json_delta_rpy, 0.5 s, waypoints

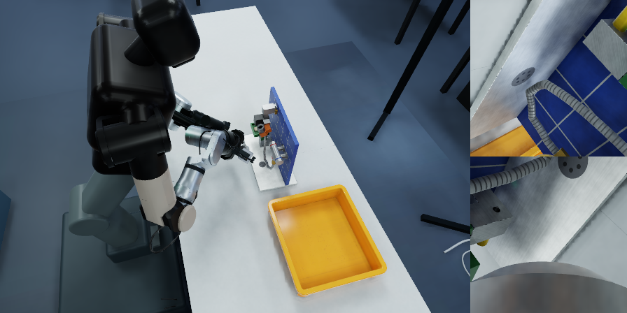R 291 4 133, 51 34 -79, -65 -45 -61, 36. L 282 48 111, 76 -34 -55, 65 46 61, 20. Camera 92 -727 1114, 15 57 -81, 97 -26 0

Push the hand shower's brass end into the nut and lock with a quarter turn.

{"right": {"position": {"x": 0.7, "y": 1.7, "z": -1.1}, "rotation": {"roll": 0.1, "pitch": 0.6, "yaw": 0.5}, "grip": 0.00}, "left": {"position": {"x": -0.1, "y": -0.3, "z": -0.1}, "rotation": {"roll": -0.1, "pitch": 0.0, "yaw": 0.1}, "grip": 0.00}}
